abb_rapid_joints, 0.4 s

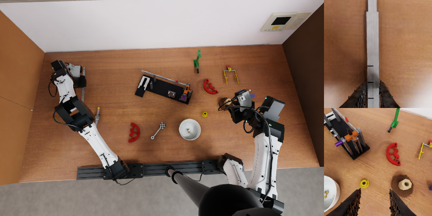R joints -27 58 48 -45 -36 -40, 270 -273 219, 67 31 -67, 42 -91 0, 31. L joints 30 151 130 -50 10 26, 516 514 17, 36 1 -93, 5 -100 1, 13. Camera 29 56 949, 31 -2 -95, -5 -100 0
T_ROB_R: MoveAbsJ [-26.9,58.3,47.9,-45.1,-35.8,-39.9], vmax, fine, tool0;
T_ROB_R: g_MoveTo 31.2;
T_ROB_L: MoveAbsJ [30.2,151.4,130.0,-49.7,9.9,25.5], vmax, fine, tool0;
T_ROB_L: g_MoveTo 12.9;

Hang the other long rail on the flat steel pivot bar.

T_ROB_R: MoveAbsJ [-16.0,62.7,46.8,-33.4,-30.0,-49.0], vmax, fine, tool0;
T_ROB_R: g_MoveTo 32.0;
T_ROB_L: MoveAbsJ [30.0,150.4,133.0,-53.4,9.9,25.2], vmax, fine, tool0;
T_ROB_L: g_MoveTo 0.0;
